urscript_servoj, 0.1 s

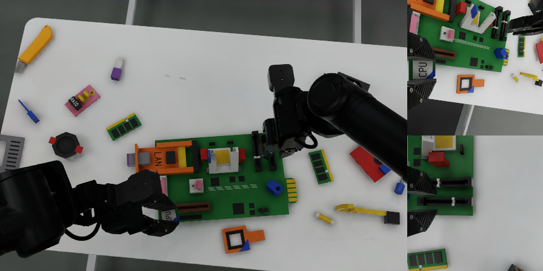R joints -72 -18 98 -57 -137 50 -49, 455 -91 63, -1 0 -100, 17 -99 0, 22. L joints -21 71 -53 -133 40 44 -21, 276 125 137, 9 -58 -81, -95 -28 10, 28. Camera 128 38 1158, 31 3 -95, 10 -99 0
servoj([-1.2504, -0.3227, 1.7070, -0.9965, -2.3846, 0.8771, -0.8551]) # right
rq_move(200) # right
servoj([-0.3682, 1.2388, -0.9296, -2.3176, 0.6949, 0.7604, -0.3752]) # left
rq_move(187) # left

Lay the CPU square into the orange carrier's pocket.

servoj([-1.2579, -0.3330, 1.7007, -1.0127, -2.3938, 0.8774, -0.8661]) # right
rq_move(199) # right
rq_move(214) # left
